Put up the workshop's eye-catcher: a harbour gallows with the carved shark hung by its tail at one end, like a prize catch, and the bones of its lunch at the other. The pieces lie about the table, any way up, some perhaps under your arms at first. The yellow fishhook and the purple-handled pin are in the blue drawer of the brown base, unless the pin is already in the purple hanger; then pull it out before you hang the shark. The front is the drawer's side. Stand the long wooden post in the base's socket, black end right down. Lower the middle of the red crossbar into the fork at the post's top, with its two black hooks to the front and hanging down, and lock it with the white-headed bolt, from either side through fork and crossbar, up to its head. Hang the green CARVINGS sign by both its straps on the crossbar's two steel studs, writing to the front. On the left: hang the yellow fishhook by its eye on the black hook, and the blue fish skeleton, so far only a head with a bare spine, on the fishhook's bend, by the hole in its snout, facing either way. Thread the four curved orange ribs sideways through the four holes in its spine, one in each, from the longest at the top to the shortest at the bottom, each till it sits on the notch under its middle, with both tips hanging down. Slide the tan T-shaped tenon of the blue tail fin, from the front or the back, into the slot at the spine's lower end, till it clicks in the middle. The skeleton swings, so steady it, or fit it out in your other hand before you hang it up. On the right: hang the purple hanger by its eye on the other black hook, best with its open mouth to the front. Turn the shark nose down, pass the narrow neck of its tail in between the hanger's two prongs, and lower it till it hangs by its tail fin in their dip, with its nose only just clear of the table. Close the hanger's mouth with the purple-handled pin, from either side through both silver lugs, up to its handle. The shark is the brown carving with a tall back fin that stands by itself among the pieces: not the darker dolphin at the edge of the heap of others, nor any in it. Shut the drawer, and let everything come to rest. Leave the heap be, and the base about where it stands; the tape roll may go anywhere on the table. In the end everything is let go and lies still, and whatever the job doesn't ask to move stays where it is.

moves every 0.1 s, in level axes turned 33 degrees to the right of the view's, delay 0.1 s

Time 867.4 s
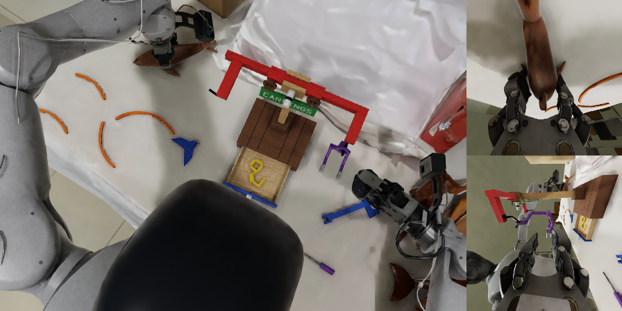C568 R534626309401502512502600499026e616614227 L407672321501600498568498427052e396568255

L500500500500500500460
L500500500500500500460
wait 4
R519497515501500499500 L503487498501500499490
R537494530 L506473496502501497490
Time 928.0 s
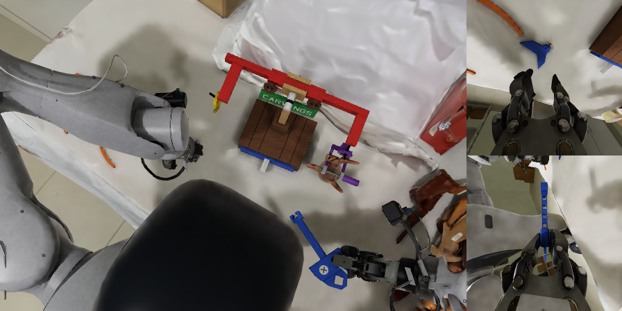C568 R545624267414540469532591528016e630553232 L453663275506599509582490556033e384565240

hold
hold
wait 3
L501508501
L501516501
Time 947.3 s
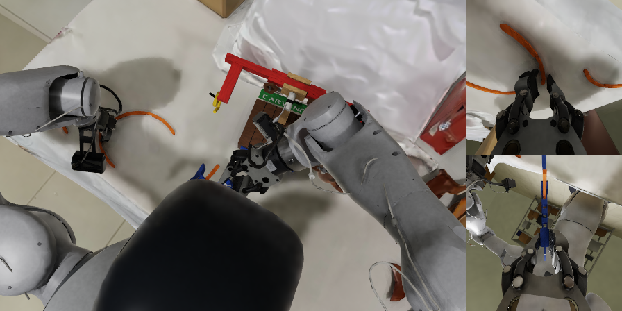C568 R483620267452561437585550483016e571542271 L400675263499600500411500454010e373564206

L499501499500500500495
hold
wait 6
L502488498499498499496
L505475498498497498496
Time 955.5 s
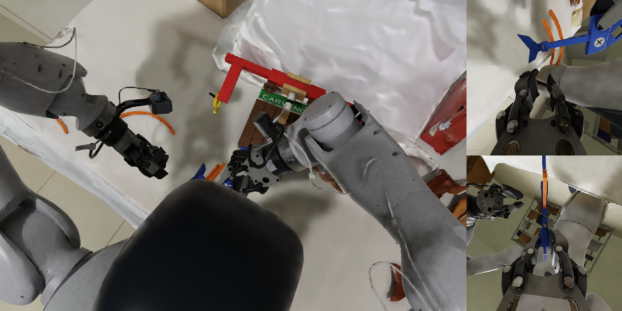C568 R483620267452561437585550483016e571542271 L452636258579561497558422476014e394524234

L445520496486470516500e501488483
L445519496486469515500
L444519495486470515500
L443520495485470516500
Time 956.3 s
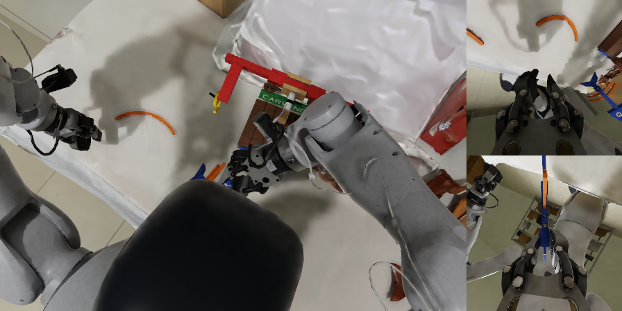C568 R483620267452561437585550483016e571542271 L406653256534593517566464566014e399518233

L449518496487473514500
L458515498490478512500
L466513498492483510500
L470512498492484508500
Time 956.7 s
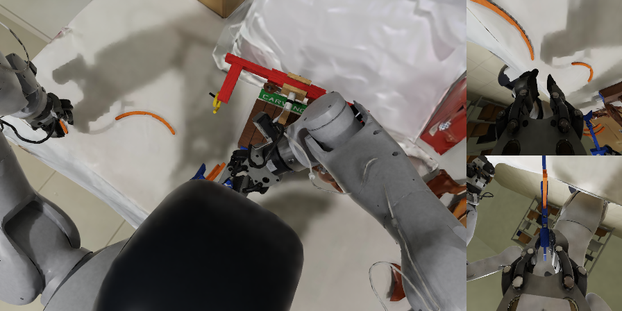C568 R483620267452561437585550483016e571542271 L386660254510599508542488590014e399521237

L469512498492483508500
L482507500495490505500e501508509
L495502500e503503506
hold
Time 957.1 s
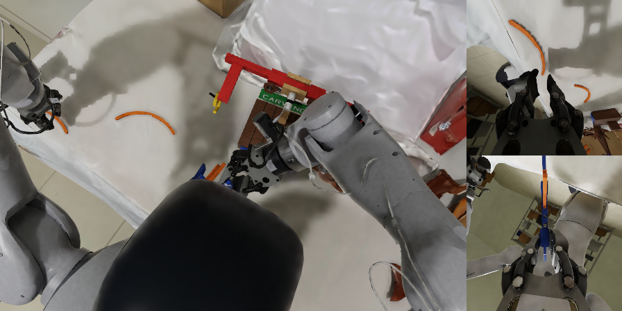C568 R483620267452561437585550483016e571542271 L377663254500600500525500597014e398525240

hold
hold
L500511501
L500523501
L502527500
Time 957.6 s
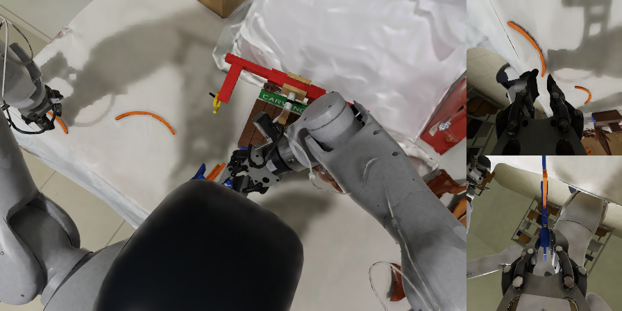C568 R483620267452561437585550483016e571542271 L376666254500600500525500597014e398527242

L502526500
L502518501
L501511500
L500505500501500500485
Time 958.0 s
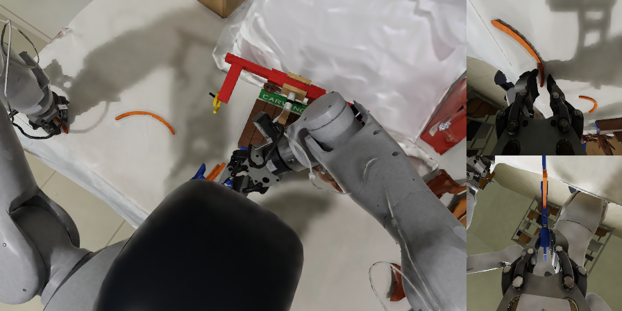C568 R483620267452561437585550483016e571542271 L377675254500600500525500597014e394534243

L500502500501500500485
L501501500500500500495
hold
hold
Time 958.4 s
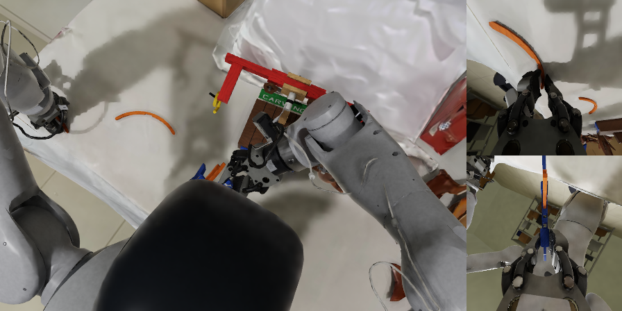C568 R483620267452561437585550483016e571542271 L377675254500600501525499597005e394534243

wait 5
L503487499502503500496
L506474499503506499496
L518472499509518497496
L530478500516528495496
L537483493517531493496
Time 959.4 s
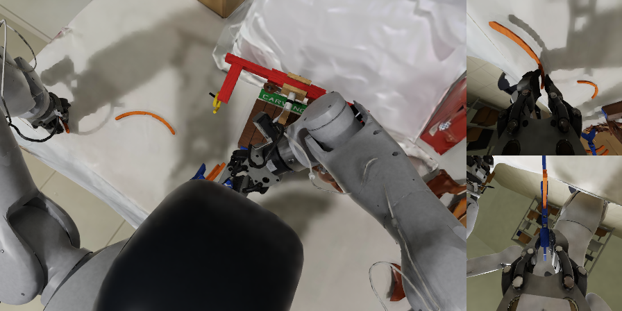C568 R483620267452561437585550483016e571542271 L383667255505599511544488589005e397528241

L536484493517532494496
L536485493517533494496
L537485494517533493496
L537485494518532493496
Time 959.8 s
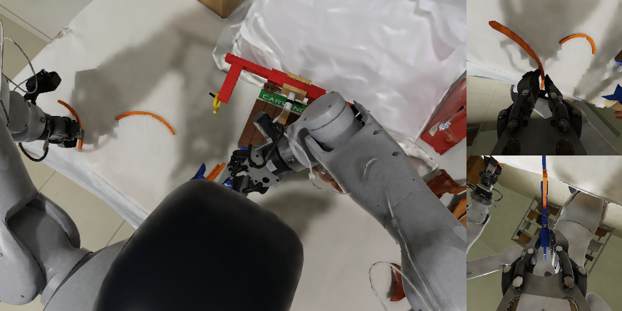C568 R483620267452561437585550483016e571542271 L399661253526592530578462550005e397525239

L537485495518533493496
L538485496518533493496
L537485498519533493496
L536485498520533493496
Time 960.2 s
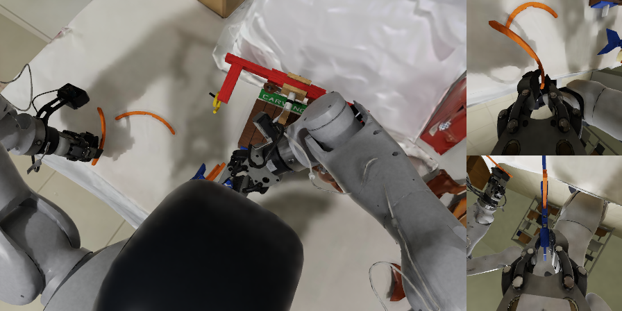C568 R483620267452561437585550483016e571542271 L416655251552579533585447494005e392526233

L536485499520533493496e489507487
L537485500519533493496e492507492
L537485499519533494496
L537485499520533493496
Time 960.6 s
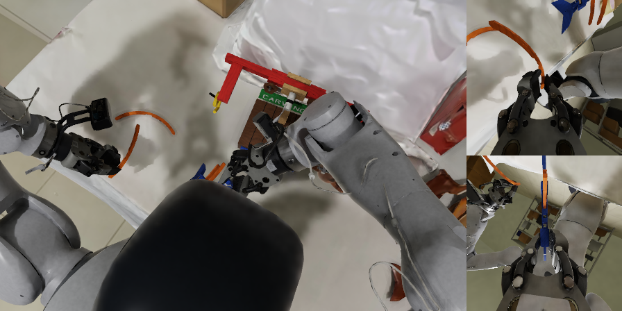C568 R483620267452561437585550483016e571542271 L432649248573565520562448441005e387529227

L537485500520533493496
L537485500519533493496
L538484500519534493496
L537488499515527494496e497513509
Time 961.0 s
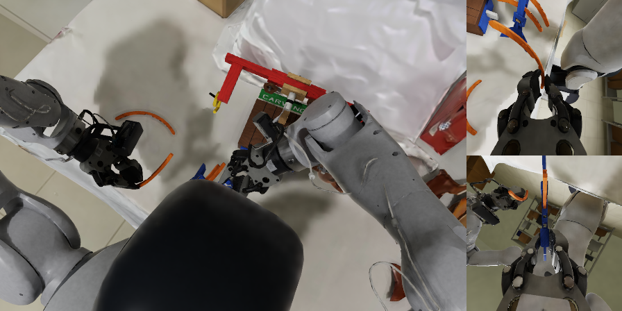C568 R483620267452561437585550483016e571542271 L447643246584554496518466408005e383534224

L535493499510520495496e500512515
L529499495503511497496
L522503496498502499496
L512502497
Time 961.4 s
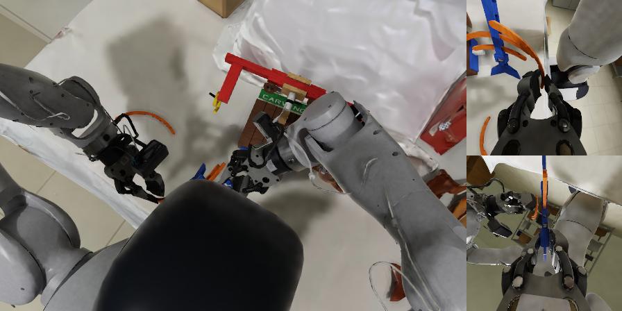C568 R483620267452561437585550483016e571542271 L460641246584551482494476403004e382538228

L504500498
hold
hold
L504502498499499501496
L509504497498499501496
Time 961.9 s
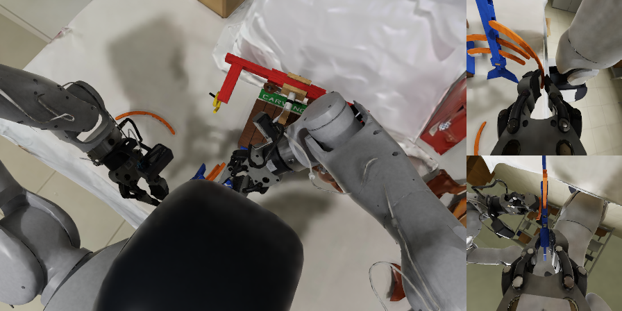C568 R483620267452561437585550483016e571542271 L462641245584551482495475403004e383540229

L510504496497499500496
L509504496
L506500498496498501496
L505495500493497501496
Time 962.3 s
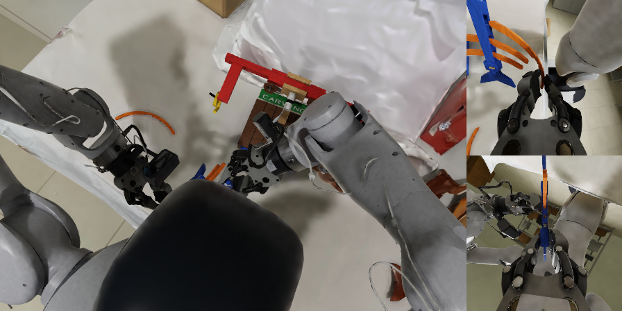C568 R483620267452561437585550483016e571542271 L466643244585550482497471404004e383541231

L504495501493497501496
L503495502495497502496
L501497500497499501496
hold
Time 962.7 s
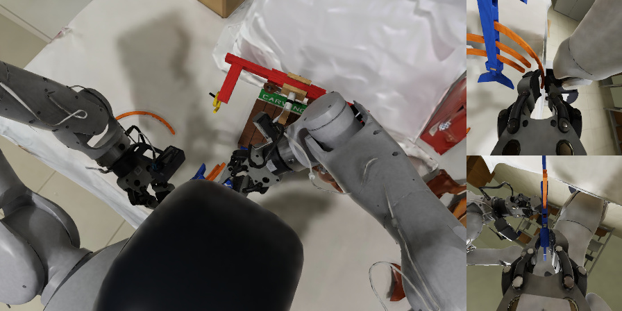C568 R483620267452561437585550483016e571542271 L467641245585550482502463407004e385539233

hold
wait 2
L503497502496496502496
L505493505492492503496
L507490505488491503496
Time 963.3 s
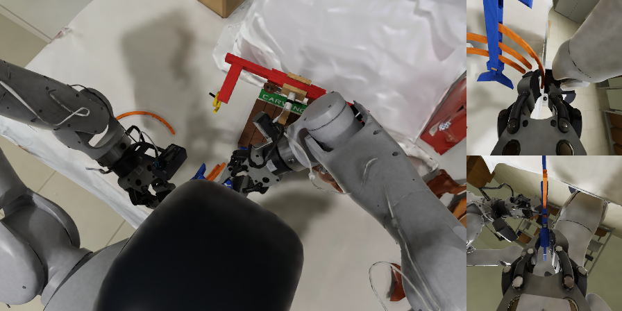C568 R483620267452561437585550483016e571542271 L468640246585551483507459409004e386537234

L508489506485491504496
L509489509483491504496
L509488511482490504496
L508490512482490504496
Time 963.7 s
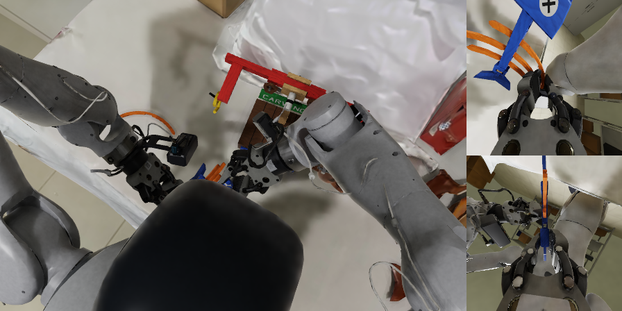C568 R483620267452561437585550483016e571542271 L472635249585550484522439424004e394530240

L507492512483490504496
L506494512486491504496
L504496509488494504496e517492509
L503497508490495503496e509496504
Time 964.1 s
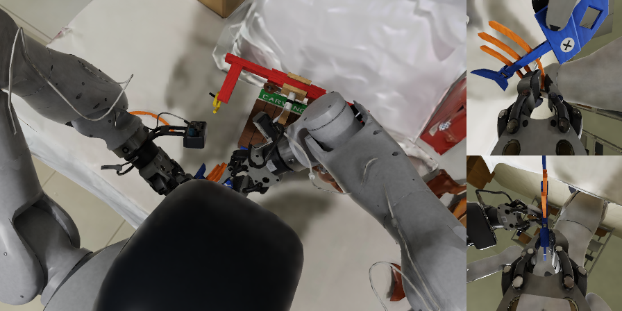C568 R483620267452561437585550483016e571542271 L475631254585551484535424445004e405524247

L503497509492495502496
L501499505496497501496
Le498501499
hold
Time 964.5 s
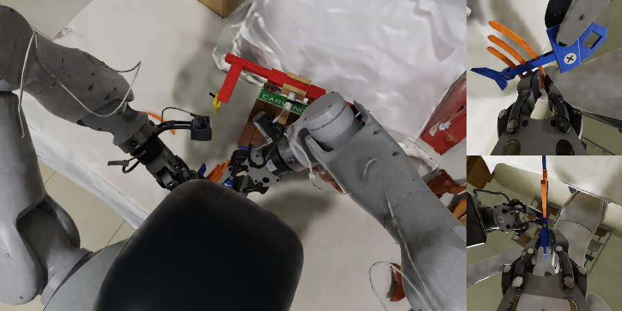C568 R483620267452561437585550483016e571542271 L476631256584551483539420454004e409522248

hold
hold
hold
L499501500
L498503500501501500496
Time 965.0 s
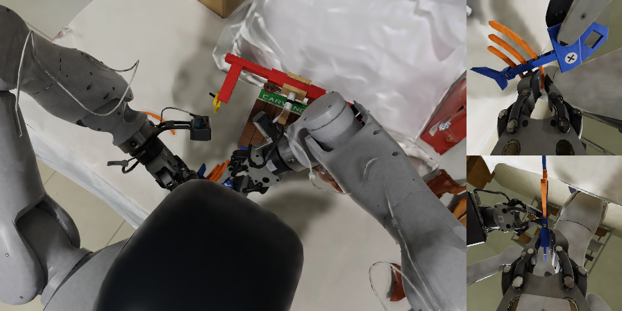C568 R483620267452561437585550483016e571542271 L476631256584551484539420454004e407523248

L498504500e484508494
L499503500e481509491
hold
hold
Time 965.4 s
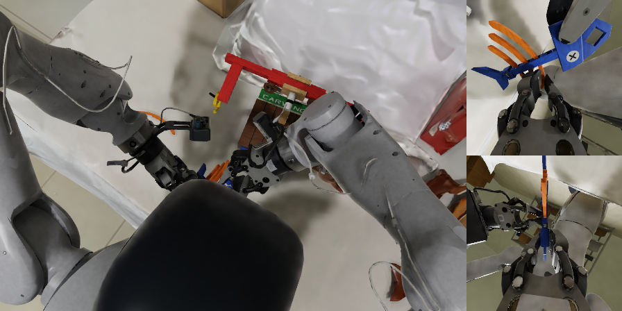C568 R483620267452561437585550483016e571542271 L475631256584551483539421453004e403525246

L499501500500500500514
L499501500500500500511
L499501500500500500508
hold
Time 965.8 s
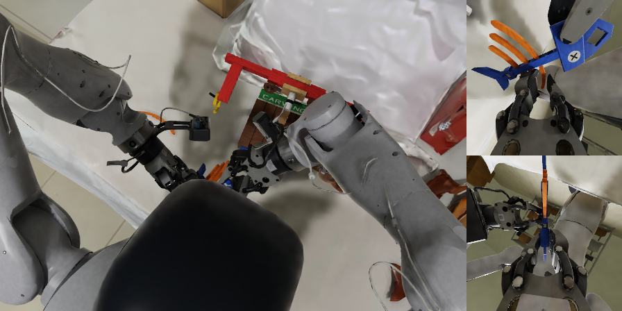C568 R483620267452561437585550483016e571542271 L475632256584551484539421453014e402525245

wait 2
L491495502
L483490504
L474497512496489506500
L468505518491479511500e497486482
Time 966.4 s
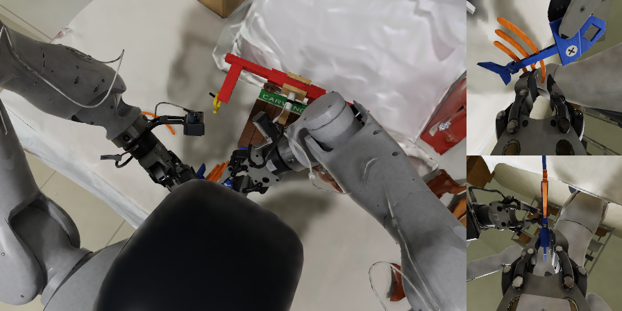C568 R483620267452561437585550483016e571542271 L471630257584552485541420456014e402524243

L471514517488475514500e498489485
L478517519487472514500
L478521517485470516500
L476524517484468517500e514491503
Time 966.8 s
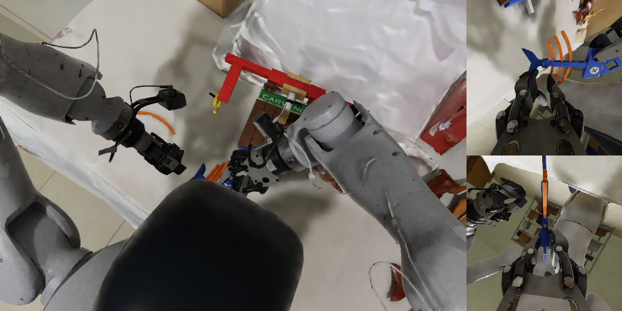C568 R483620267452561437585550483016e571542271 L459637266573568506568427492014e404519240

L476525517484468517500e510495503
L478523519485468516500
L479523519485468516500
L479524518484468516500
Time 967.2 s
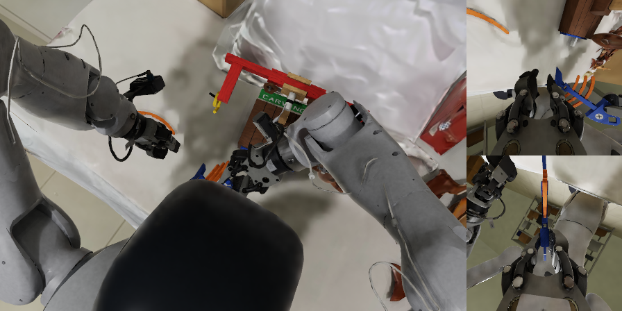C568 R483620267452561437585550483016e571542271 L447648274546587518575451545014e410516243

L479524520485469517500
L479523521485469517500
L484519517488475513500e511515520
L488516515491481510500e508515517
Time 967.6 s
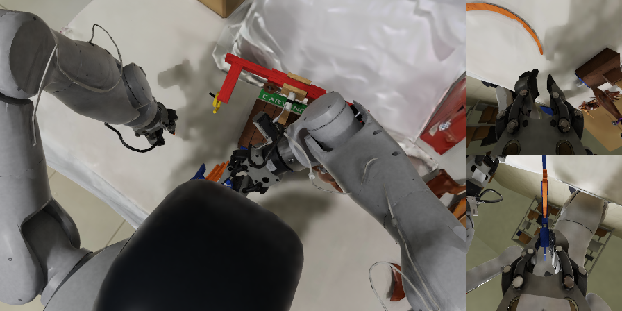C568 R483620267452561437585550483016e571542271 L437657282516598511552483584014e417520251

L488515513492482509500
L488514513492482510500
L493508508495490506500
L500503504
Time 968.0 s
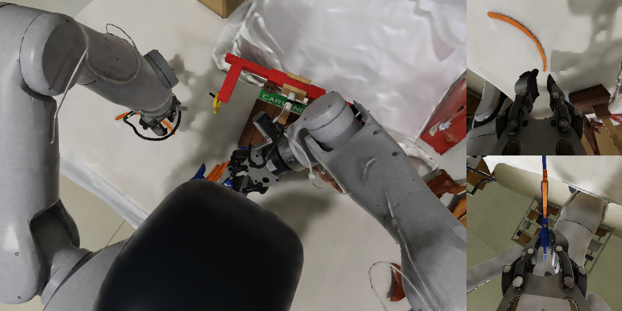C568 R483620267452561437585550483016e571542271 L432663286501600501529499596014e421525258

hold
hold
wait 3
L500511501
L501523501
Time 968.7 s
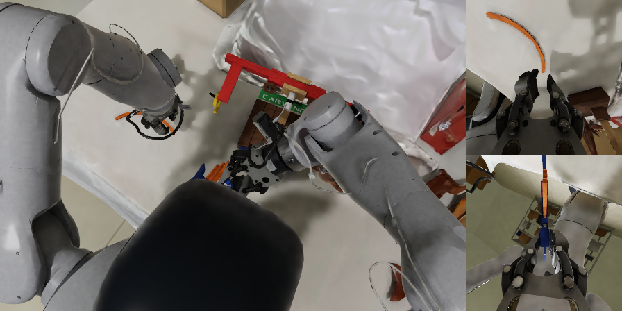C568 R483620267452561437585550483016e571542271 L432664287500600500528500596014e421527259

L501527499
L501525498
L501518499
L500511499
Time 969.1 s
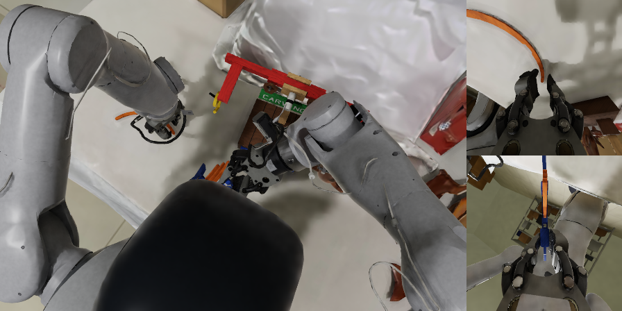C568 R483620267452561437585550483016e571542271 L432674287500600500528500596014e422534263

L500505501501500500485e495505500
L500502501501500500485e495502499
L501500500500500499494
L500500499500500499495
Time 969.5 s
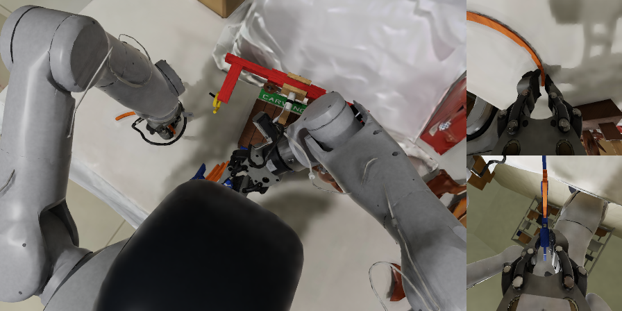C568 R483620267452561437585550483016e571542271 L432676287500600501528499596006e421537264

L500500499500500500495
hold
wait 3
L500486501501503501495
L499473502502506502495
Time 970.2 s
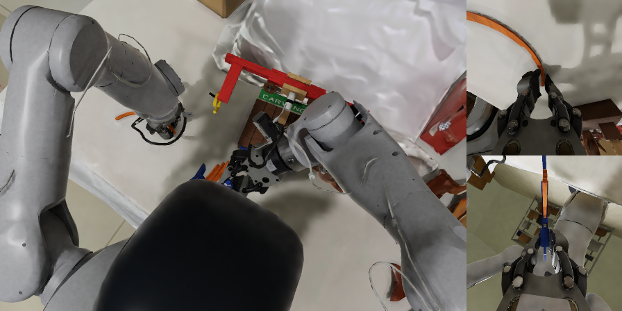C568 R483620267452561437585550483016e571542271 L432675287500600501529499596006e421535264

L496470508507518507495
L494473511510529512495
L495476510511533514495
L495478511512534514495e517481492
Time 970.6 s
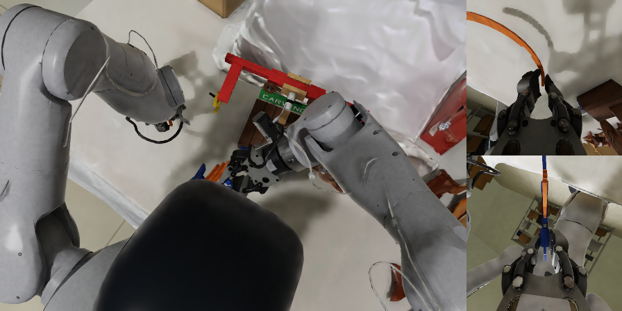C568 R483620267452561437585550483016e571542271 L431664290490599513558495582006e427526260

L494479510512535515495e515484492
L495479511512535514495
L495479509511534514495
L493479509512534515495
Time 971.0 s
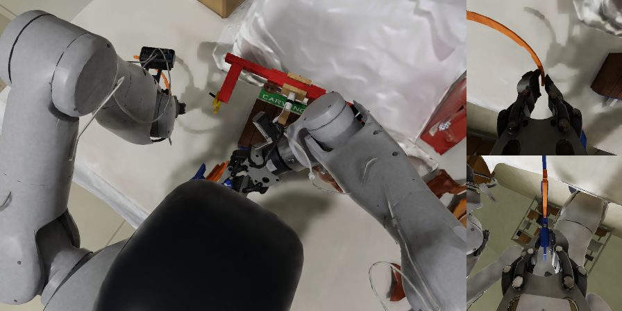C568 R483620267452561437585550483016e571542271 L429655296483591539591499540006e435520258

L494480507512535514495
L495481504511535513495e512498499
L496482500511535511495e506502502
L497483498511535510495
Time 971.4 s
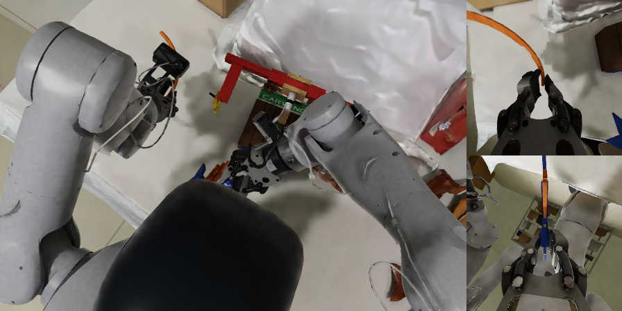C568 R483620267452561437585550483016e571542271 L429646300495578562598515489005e443518258

L499487490509535508495
L501488486508536507495
L504491477506537504495e487513509
L507493472504538501495e477511507
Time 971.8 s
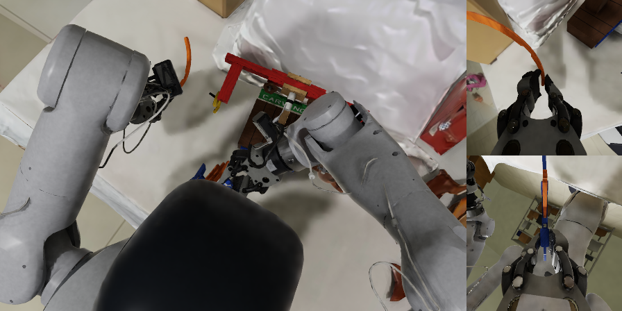C568 R483620267452561437585550483016e571542271 L432640295526569567576528441005e444523261

L511497462501536495495
L516501453498536492495
L521506443494536491495e474514504
L524507439492536490496e472511501
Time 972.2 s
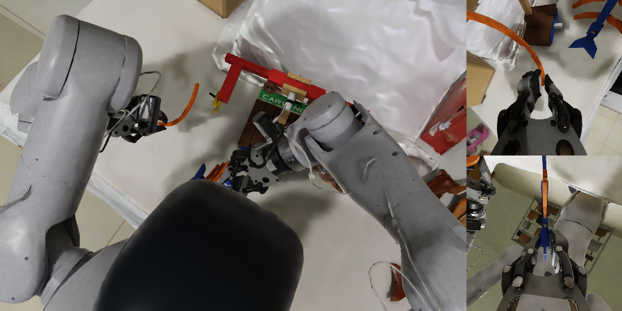C568 R483620267452561437585550483016e571542271 L441639277564565541534523409005e437529264

L526504442492534488496
L527505441492535488496
L526507451492527491496e493514505
L525508464492518494496e488505500
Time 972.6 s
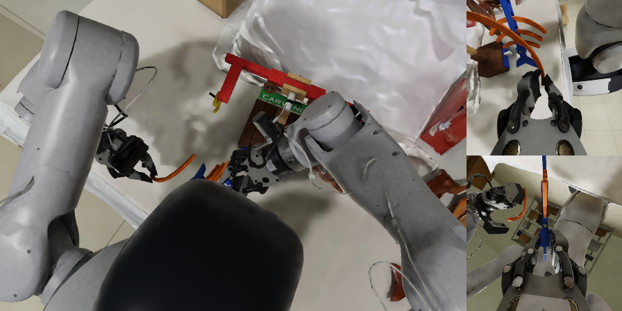C568 R483620267452561437585550483016e571542271 L452641251584555495488509401005e433536267

L523505484496507496496
L519505493496501499496
L510503496e493498498
L503501498e490497497
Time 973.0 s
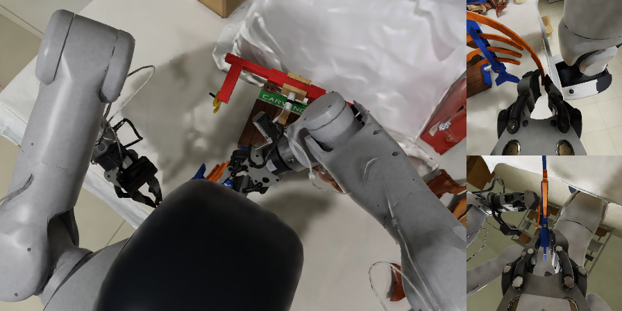C568 R483620267452561437585550483016e571542271 L460643244584550482478502403005e431537267

L501499502
hold
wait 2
L504503500
L508506499500499500496
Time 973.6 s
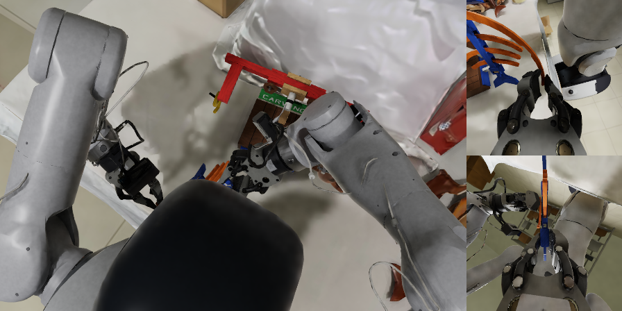C568 R483620267452561437585550483016e571542271 L461644244585550482478502403005e429536267

L510507498e489503499
L510506498500499499496e487503498
L508500499497497499496
L505496499494496501496
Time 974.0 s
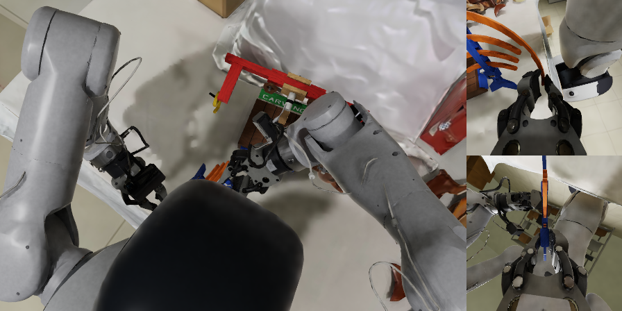C568 R483620267452561437585550483016e571542271 L464646244585550483480501402005e426537266

L503494500494496501496
L503494501495496501496e495492495
L501497502498498501496e494494496
L501498503
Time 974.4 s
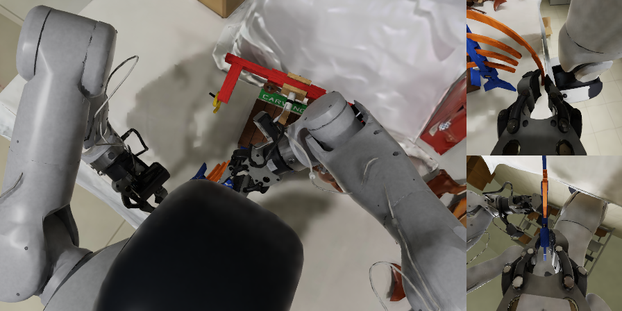C568 R483620267452561437585550483016e571542271 L465644242585550483485492402005e426536265

L501499503
L501499503
L501499503
L501499503
L501500502
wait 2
L498504503504501499496
L496508505508503499496
L494509504508504499496
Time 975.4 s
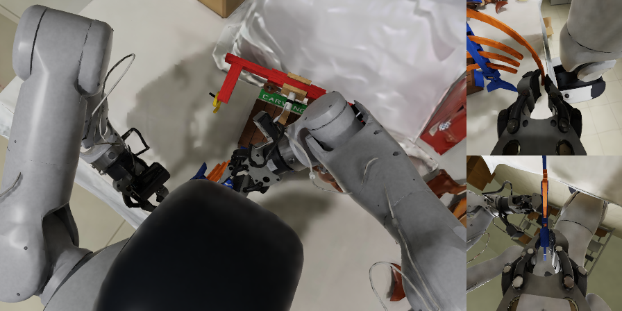C568 R483620267452561437585550483016e571542271 L466645244585550484483497401005e425535265

L494508502507504499496
L496505499504502500496
L498503498
L499501498
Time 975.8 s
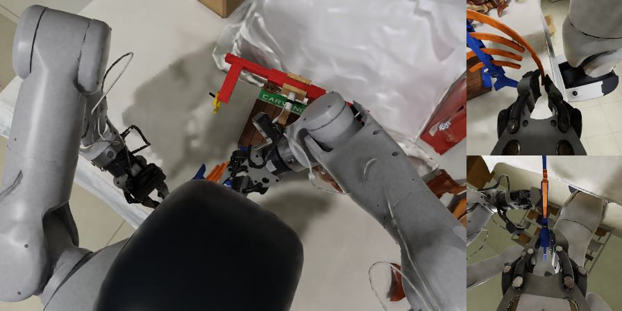C568 R483620267452561437585550484016e571542271 L464647245585550486480506402005e423537265

L499501497
L499501497
L499501497
L499501497
L499501497
L499501498
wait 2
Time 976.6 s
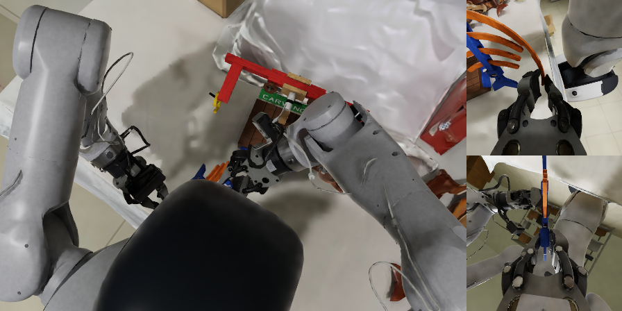C568 R483620267452561437585550484016e571542271 L464647245585551485479506402005e423537265

hold
L499497497498499501496
L499495495497499502496
L501494497495498502496
L503494499494496502496
L504493500494496501496
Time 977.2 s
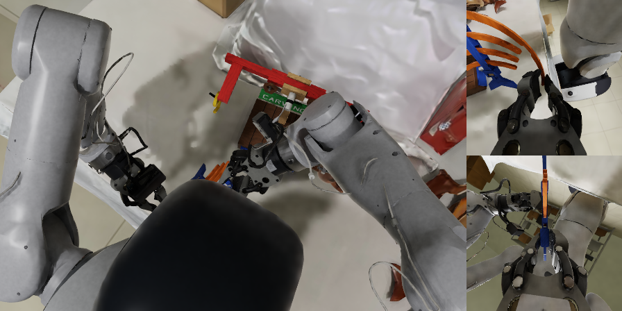C568 R483620267452561437585550484016e571542271 L464645243584552485482500402005e424536265

L503493500494497501496
L502496501497499501496
hold
Le496498498
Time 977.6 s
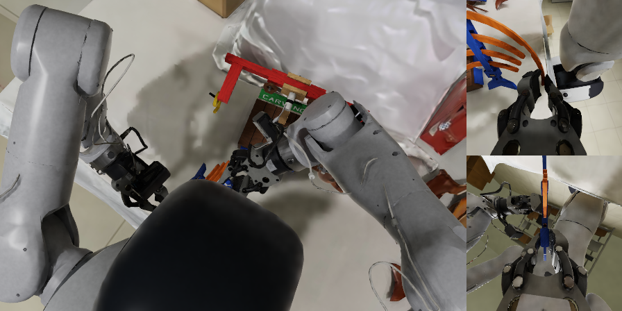C568 R483620267452561437585550483016e571542271 L465644243584552484486493401005e425534264

Le496499498
hold
hold
hold
